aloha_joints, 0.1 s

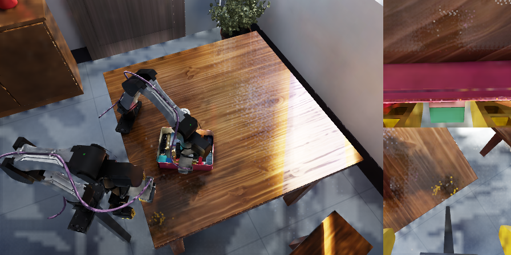R joints 3 74 86 -82 0 0, 255 -215 262, 34 2 -94, 6 -100 0, 93. L joints -25 118 85 -55 4 55, 350 54 38, 1 -8 -100, -99 -16 1, 41. Camera 495 -430 1084, -14 53 -84, 97 24 -1
[-0.435, 2.058, 1.491, -0.965, 0.069, 0.967, 0.44, 0.058, 1.292, 1.499, -1.430, 0.000, -0.002, 1.00]

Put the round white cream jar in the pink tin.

[-0.436, 2.052, 1.493, -0.976, 0.068, 0.966, 0.49, 0.058, 1.292, 1.499, -1.430, 0.000, -0.002, 1.00]
